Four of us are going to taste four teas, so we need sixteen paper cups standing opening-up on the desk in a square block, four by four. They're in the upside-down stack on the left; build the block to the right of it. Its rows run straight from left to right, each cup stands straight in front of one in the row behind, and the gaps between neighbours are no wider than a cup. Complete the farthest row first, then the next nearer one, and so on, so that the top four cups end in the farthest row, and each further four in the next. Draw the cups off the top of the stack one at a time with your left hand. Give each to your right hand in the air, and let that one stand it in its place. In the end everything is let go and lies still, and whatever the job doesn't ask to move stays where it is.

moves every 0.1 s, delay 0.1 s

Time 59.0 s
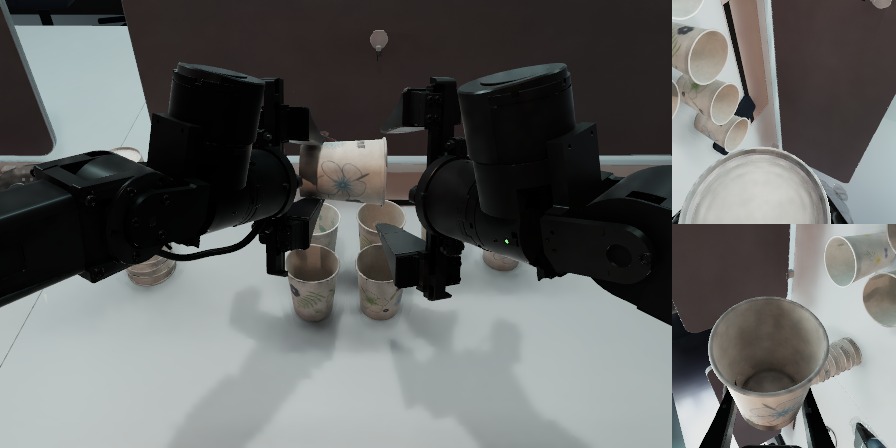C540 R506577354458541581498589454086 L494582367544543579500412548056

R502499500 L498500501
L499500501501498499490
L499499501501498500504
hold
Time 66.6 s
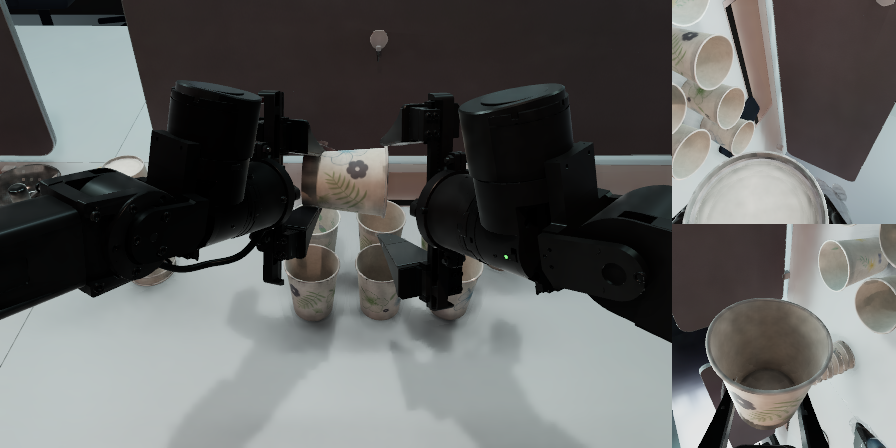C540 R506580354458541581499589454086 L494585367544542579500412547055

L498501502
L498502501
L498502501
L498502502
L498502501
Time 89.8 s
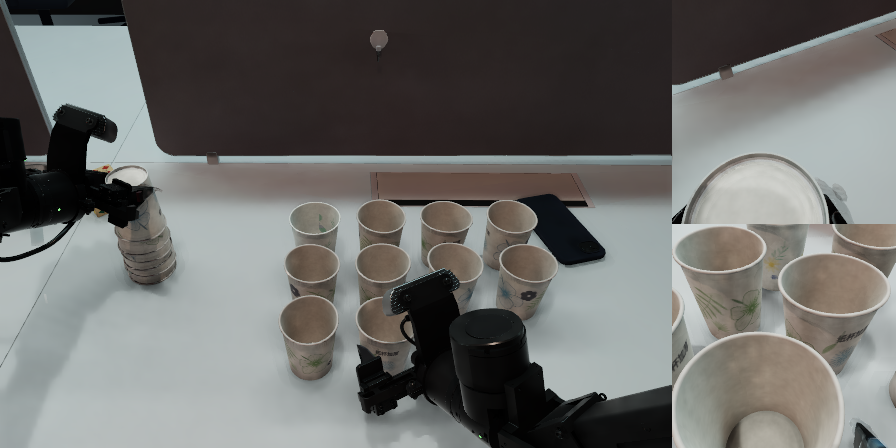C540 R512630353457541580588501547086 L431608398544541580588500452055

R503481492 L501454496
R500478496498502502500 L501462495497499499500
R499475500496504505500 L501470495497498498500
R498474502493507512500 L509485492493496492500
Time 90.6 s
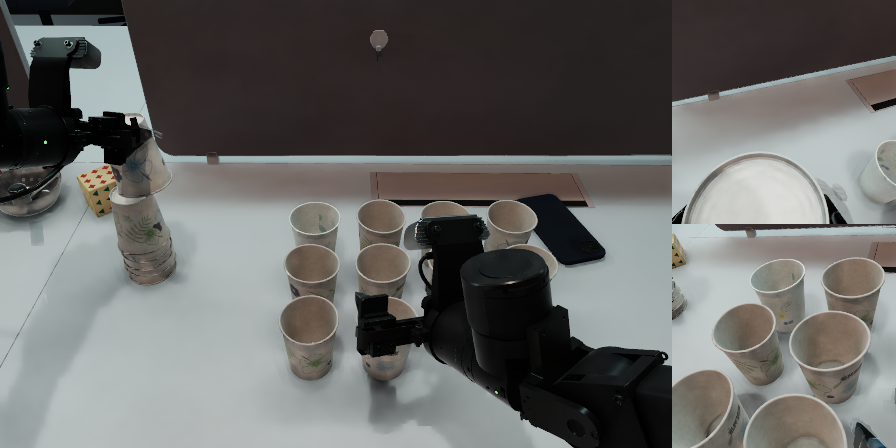C540 R510609352457541581589534531086 L440591392544543579590474464055

R497473501481518535500 L547502476481480465500
R497474502480519537500 L551503474479478462500
R497475502480520537500 L552505473478477460500
R498478502480520537500 L552506472477477459500
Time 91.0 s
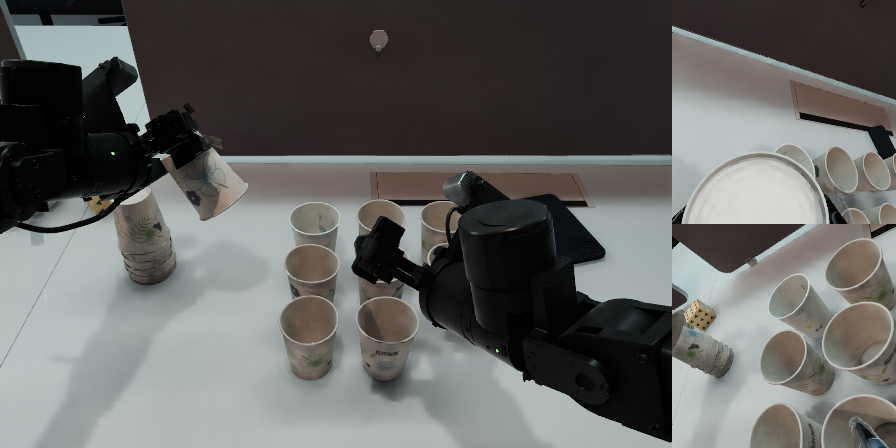C540 R508598353457540581563577495086 L465592381545543578569427500055

R498480501480519537500 L551507473477477460500
R498483501481518534500 L548507475479478462500
R498485501483517532500 L545507476480479464500
R498491501485515527500 L537505480483481469500
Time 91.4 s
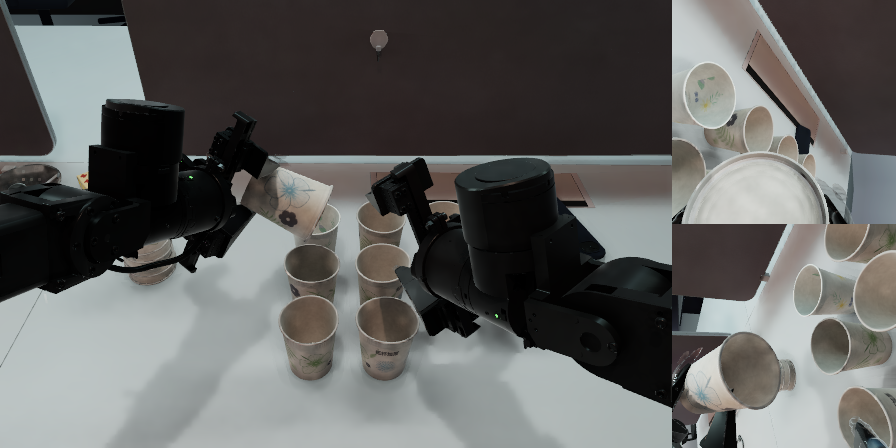C540 R507591354458540581522591466086 L485595371546543578527410534055

R499496501487513523500 L532504483485483473500
R499499501490509517500 L520505489489486481500
R500500501493507511500 L513506493492490487500
R500500500496504505500 L504504497496494494500
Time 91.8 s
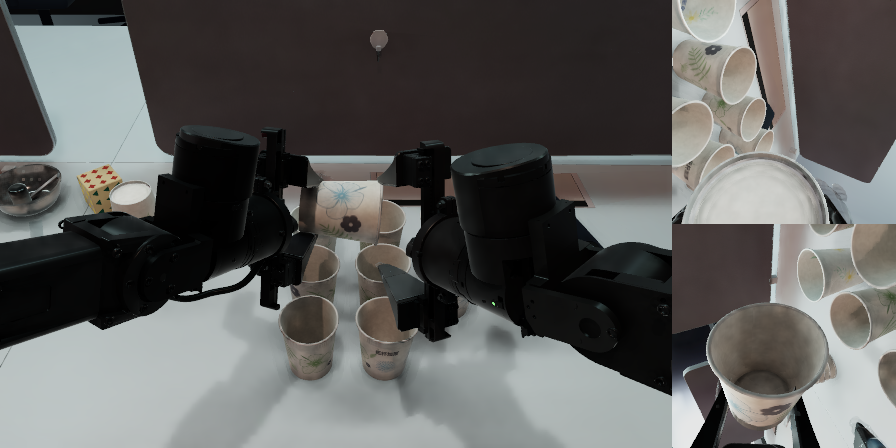C540 R506590354458541581500589455086 L494595367544542579501411546055

R501500500498502502500 L500503499498496497500
L498502500
L498502500
L498502500
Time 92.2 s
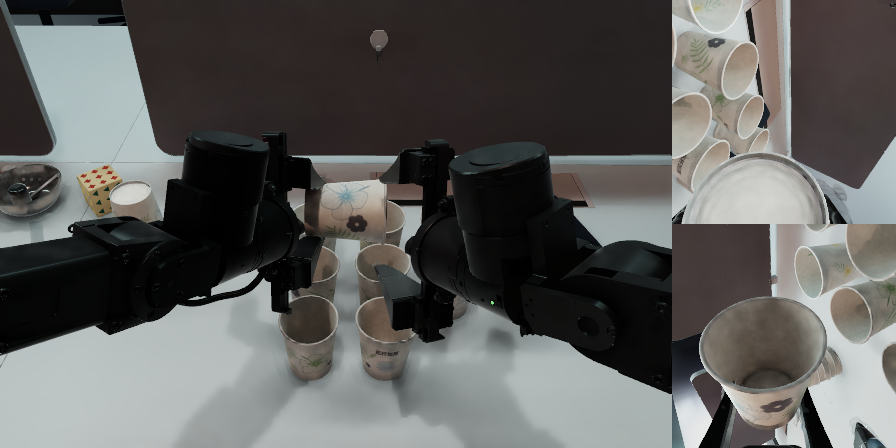C540 R506590354458541581498589454086 L494595367544542579500412547055

L498502500
L498502500
L499501500
hold
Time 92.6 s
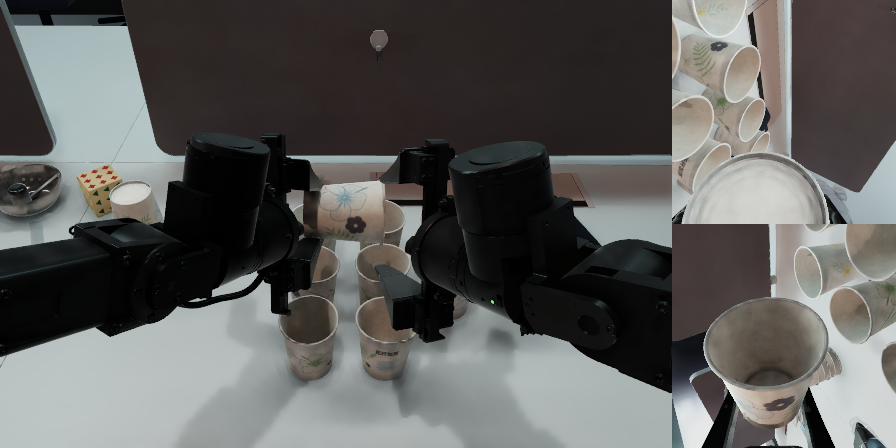C540 R506590354458542581498589454086 L494596367543542580499412547055

hold
hold
R497504507
R493507514
R488512524
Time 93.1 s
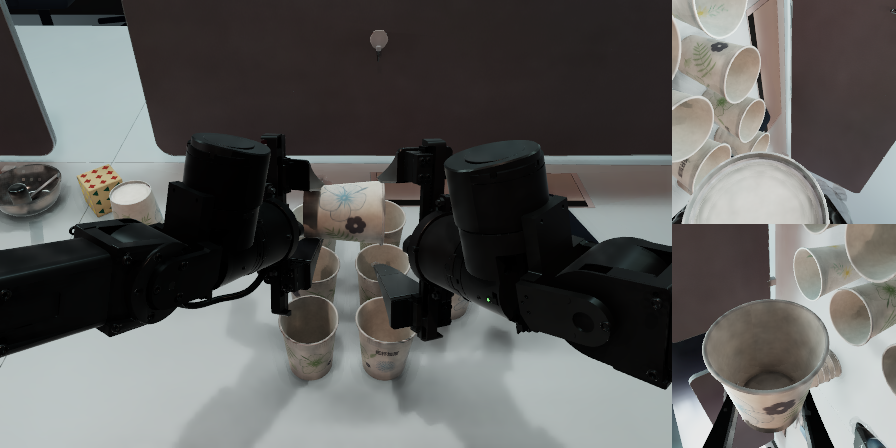C540 R505592356459543581499588453086 L494596367543542580499412547055

R485513530
R486511527
R489507521
R493500512502498501472
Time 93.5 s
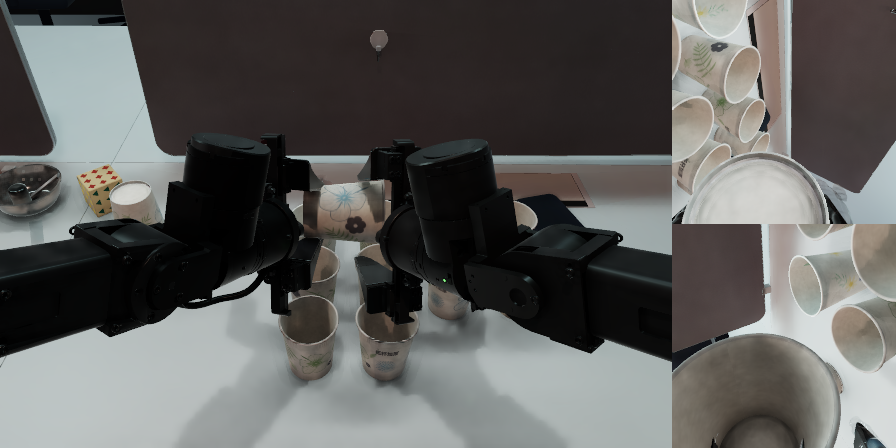C540 R501598366460543581499588452086 L494596367543542580499412547055

R496498504502498501472
R498497500502499500484
R498498500501499500493
R499499500501499500493
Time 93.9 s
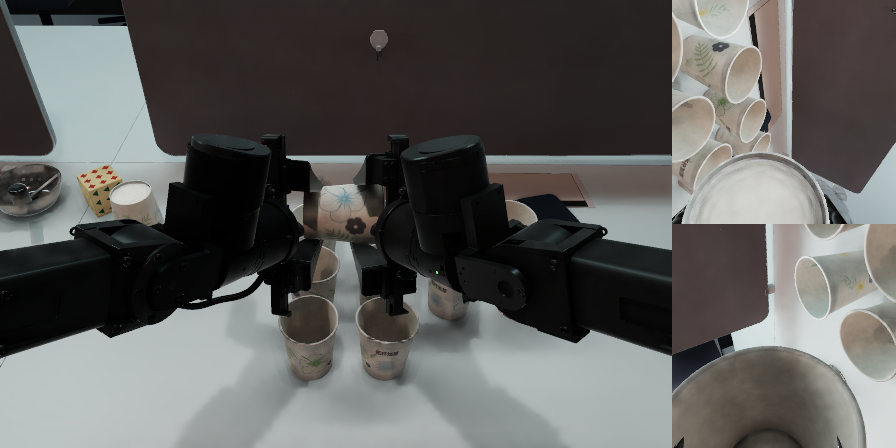C540 R500597368459542581498588453066 L494596367543542580499412547055

R499499500501499500493
L500499500500500500527
L500499500500500500527
R500500499 L494498497500500500518
R502501499 L489497494
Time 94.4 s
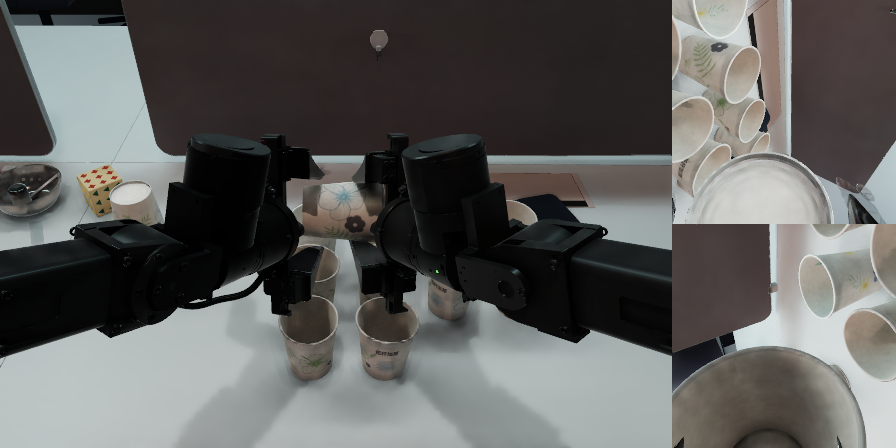C540 R500597368458542581499589454066 L493595367543542580499412547081

R512500496503498494490 L479496492500501501500
R521499492506495489490 L471498492500502503500
R532498489512489477490 L462499497504505510500
R538498486516483467490 L458501502507509516500
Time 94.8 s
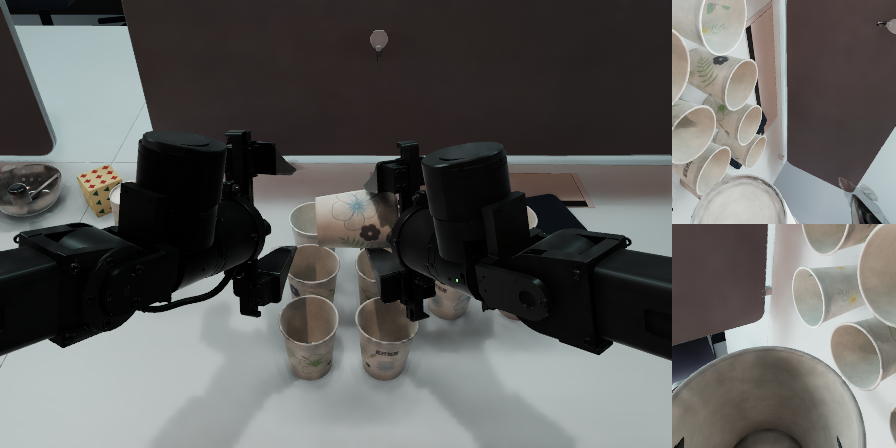C540 R507598365459542581514591460066 L483593365542541581501411545081

R542504484521478457490 L454506509512514526500
R544511483524475450490 L454510514516518532500
R540523484526473446490 L451515517520521539500
R536528486527472445490 L449517519523524543500
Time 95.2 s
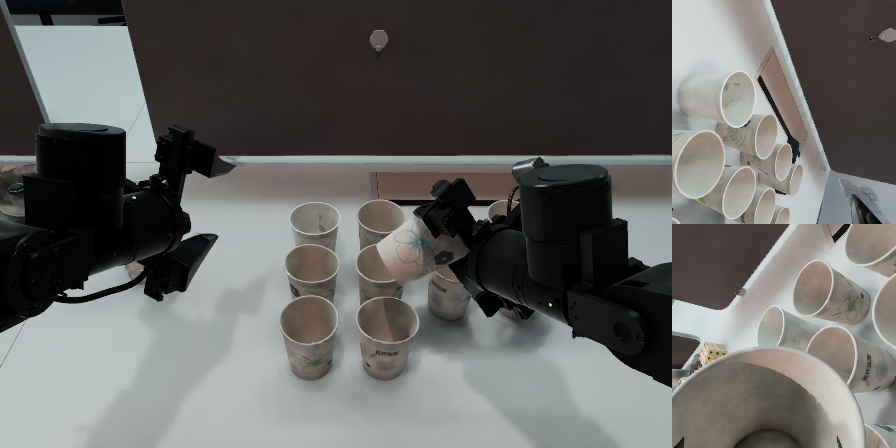C540 R525602359459542581569572497066 L462595370541542581539412526081

R525534490526473449490 L449518521524526546500
R517537494524474452490 L449518522525526547500
R506539498520479462490 L452515522526526546500
R501540501516483470490 L455514522525526544500
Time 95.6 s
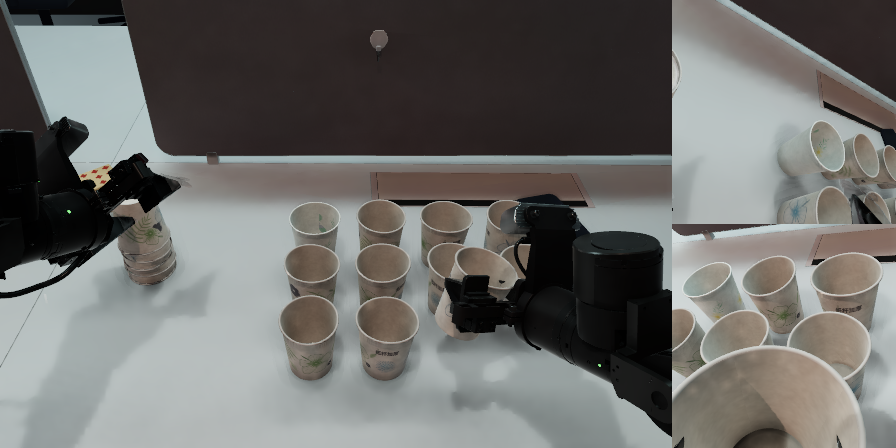C540 R533620356458544580591514540066 L438605379541543580586452482081

R499536502510490483490 L463512519522523539500
R499530502507495493490 L468511517520520534500
R499521502504498499490 L479508513515515525500
R499513502 L487505509510512517500
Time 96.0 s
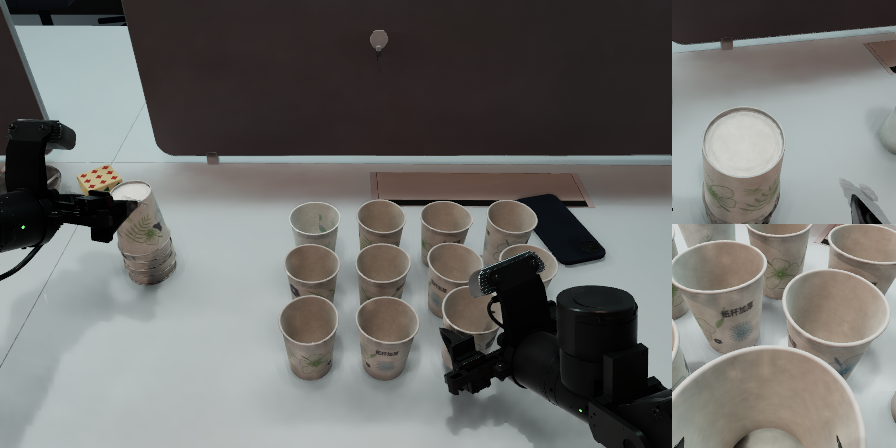C540 R533631356458543580589501546066 L425610384541543580591489459081

R498504502 L496501504506507509500
L501501501502504503500
L502501500
L502501499
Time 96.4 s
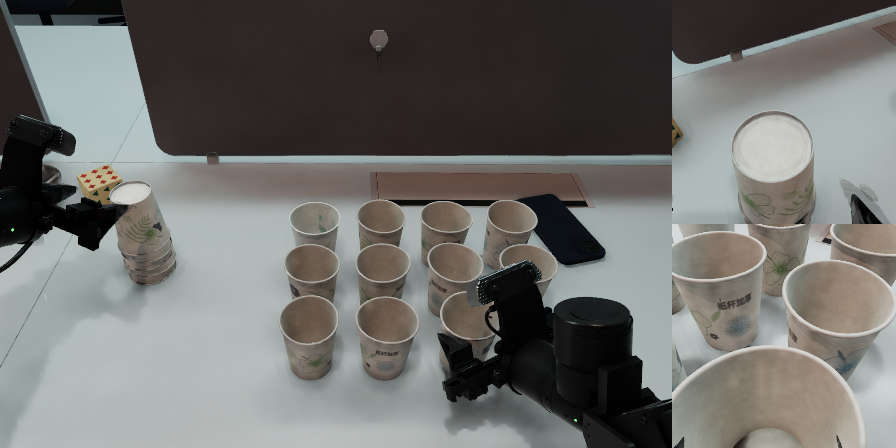C540 R533632357458541581589500547066 L424610386542542580589498454081

L502501499
L502501499
L501501499
L501502500
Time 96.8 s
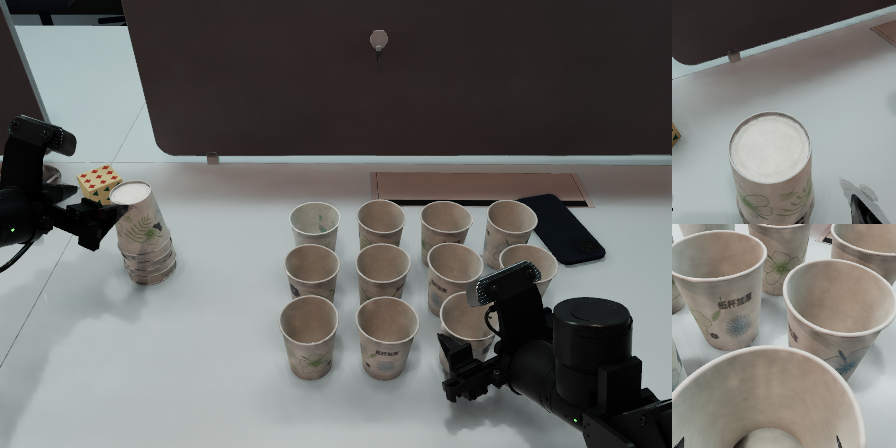C540 R533632357457542580588500547066 L424610385543542580588498453081

hold
hold
hold
hold
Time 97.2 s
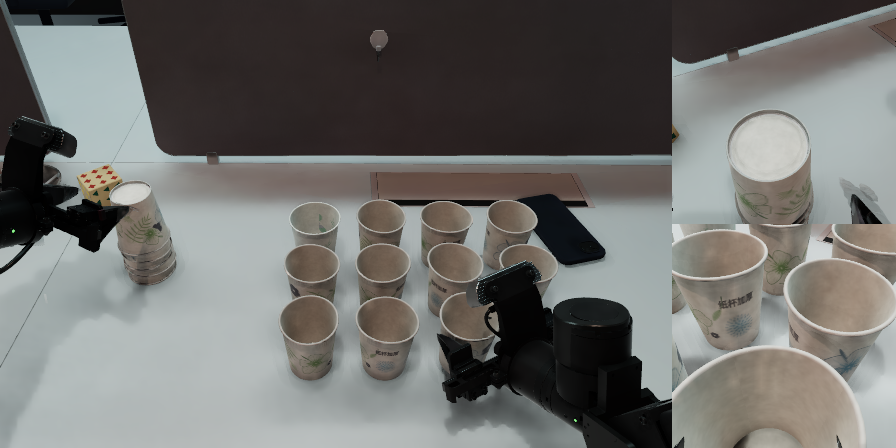C540 R533632357457542580588500547066 L425610385543542580588498453081

R500503500 L503504506
R500506500 L507508512
R500507500 L510515521
R500506500 L513518528
R501504500500501500521 L511516526501499500493
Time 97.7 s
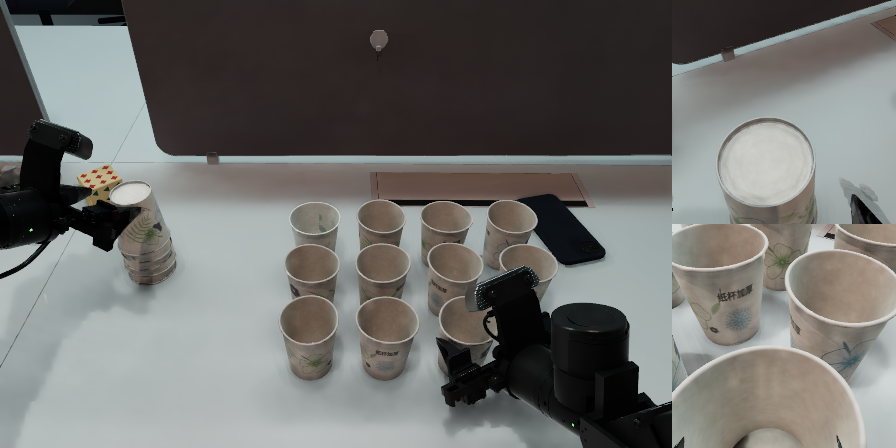C540 R533634357457541581588500547066 L428616392544543579588498452081

R501504499499501499521 L508511520501499500493
R502503498499501499514 L503503512502498500470
R503501497 L500500505501498500474
R505496493 L498494502501498500485
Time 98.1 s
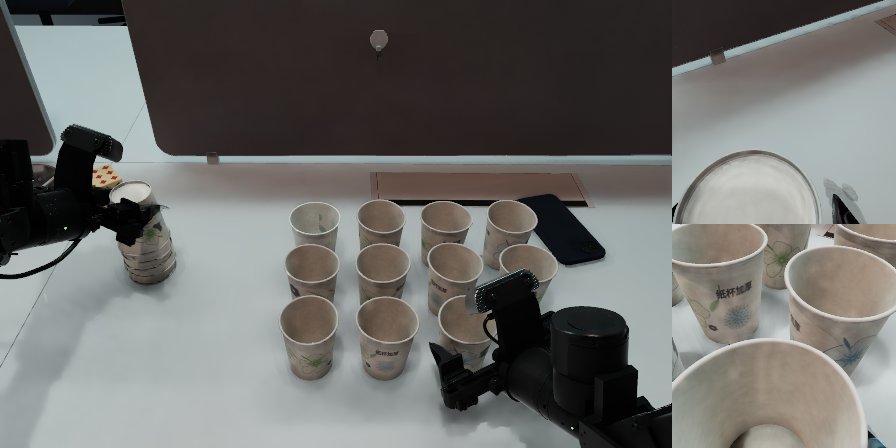C540 R533635356457541580588501547086 L431619397544542579587499452055

R506490490 L498491501500499500494
R507484488 L498477501500499500494
R507482486 L499464500500499500494
R503478489 L499453499501499500504
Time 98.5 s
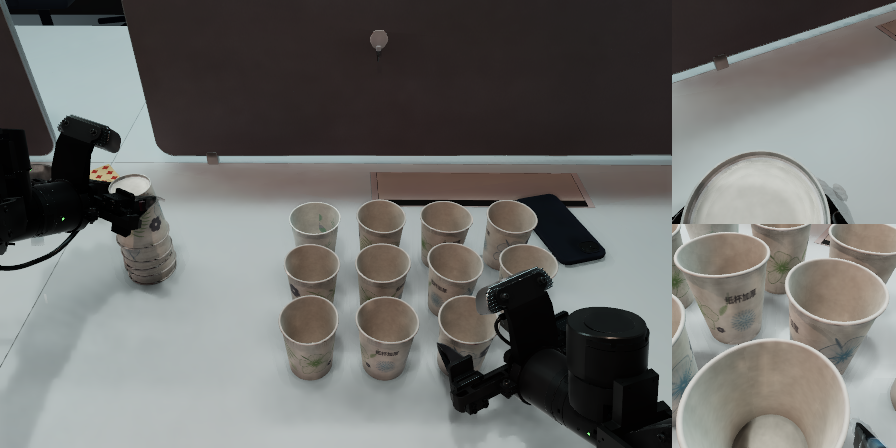C540 R535628353457540581589500546086 L431612398544542579587499452055

R499477491 L499453497
R494473497496502502500 L500461497498498499500
R489470500495503505500 L500467496498498498500
R487470501492507512500 L507482493494495492500
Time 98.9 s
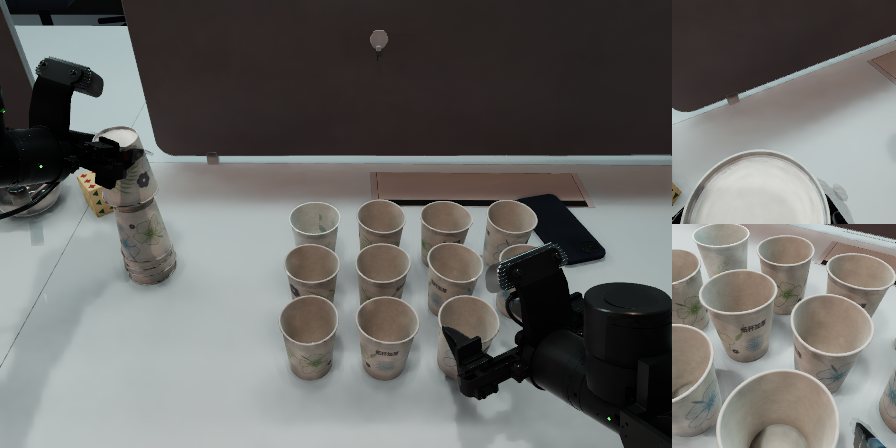C540 R532615351457540581589506545086 L431595397544542580588497453055

R486470501489510517500 L515492490492492487500
R484470501486513523500 L527498485488489480500
R483470502484515528500 L534500482486486474500
R482472502482518532500 L541499479484482469500
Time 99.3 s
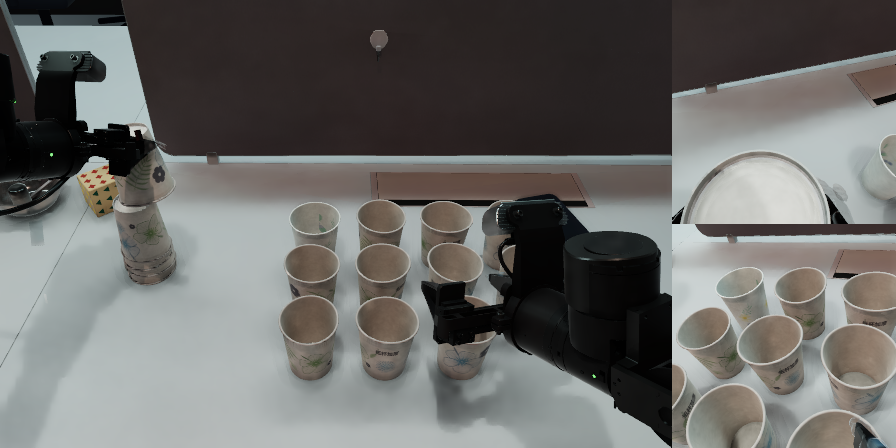C540 R524603352456540580588539528086 L443595391544543579589468467055

R481475503481519535500 L545500477482480465500
R481480502480520536500 L551502475480479462500
R482483503479520537500 L552503474479477460500
R483488503480520537500 L552505474478476460500
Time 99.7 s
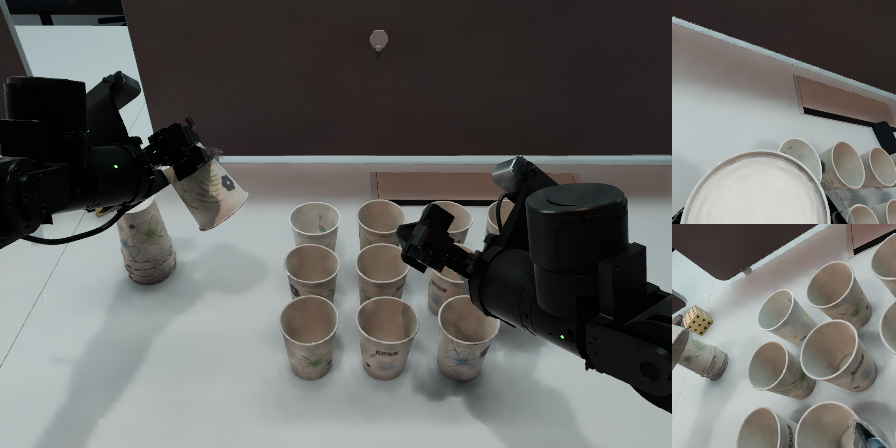C540 R517595353456541580568574500086 L462596382545543578573432496055

R484492503480520537500 L550505474479476460500
R485496503481519534500 L547505476480477462500
R486498504483518532500 L544504477481479464500
R489499503486516528500 L537503481484481469500
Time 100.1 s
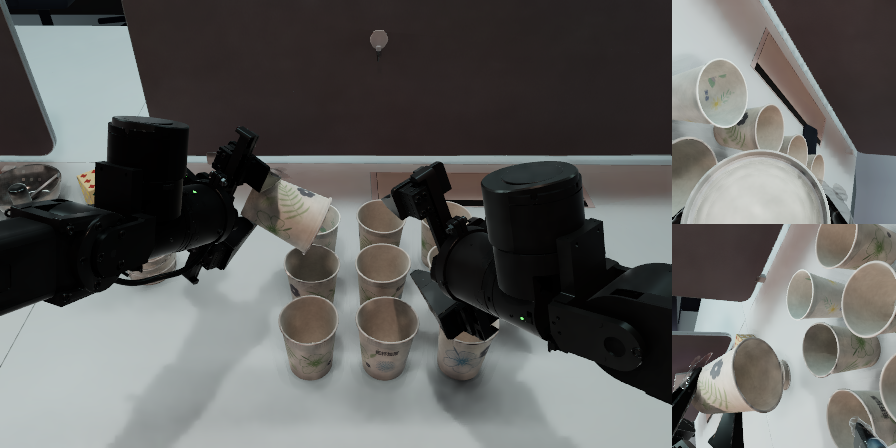C540 R509594353457542580523591465086 L485598371545543578527410534055

R491498503488514524500 L532504484486483473500
R494495503492511518500 L521503490490486480500
R496496503495508512500 L513503494493490486500
R499497502498505506500 L504501499496493493500
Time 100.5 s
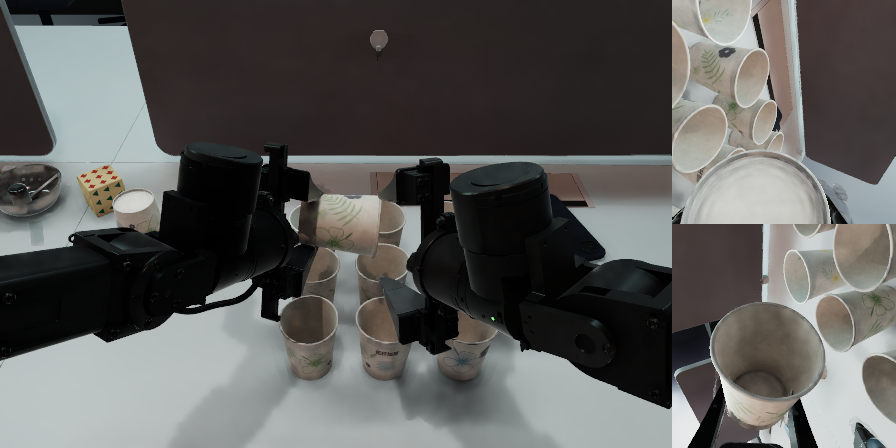C540 R506594354458542580501589454086 L494599367545543579503411546055

R501497501499503502500 L499501501499496497500
R502496501 L497500502500497499500
R502497501 L497500502
R502499501 L497500502
